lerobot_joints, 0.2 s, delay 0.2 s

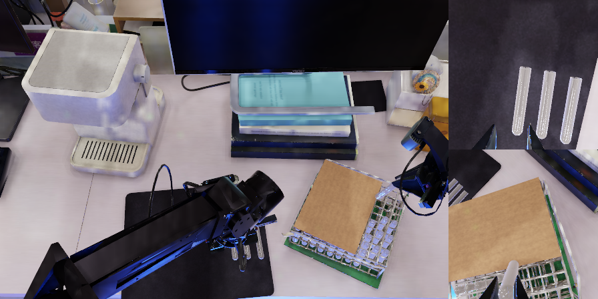R joints -16 103 92 -69 -43 -59, 383 -282 175, 26 62 -74, 77 -59 -23, 10. L joints -46 116 92 -56 -15 -60, 322 24 66, 26 5 -96, 26 -97 2, 21. Camera 3 -1 866, 54 4 -84, 2 -100 -4
{"right_j1.pos": -15.5, "right_j2.pos": 103.1, "right_j3.pos": 91.7, "right_j4.pos": -69.3, "right_j5.pos": -43.1, "right_j6.pos": -59.0, "right_grip.pos": 12, "left_j1.pos": -46.0, "left_j2.pos": 115.5, "left_j3.pos": 92.5, "left_j4.pos": -55.9, "left_j5.pos": -14.9, "left_j6.pos": -59.9, "left_grip.pos": 24}

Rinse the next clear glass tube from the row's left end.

{"right_j1.pos": -13.8, "right_j2.pos": 105.2, "right_j3.pos": 94.6, "right_j4.pos": -72.0, "right_j5.pos": -34.6, "right_j6.pos": -67.6, "right_grip.pos": 6, "left_j1.pos": -46.0, "left_j2.pos": 115.8, "left_j3.pos": 90.9, "left_j4.pos": -53.6, "left_j5.pos": -13.5, "left_j6.pos": -53.7, "left_grip.pos": 23}
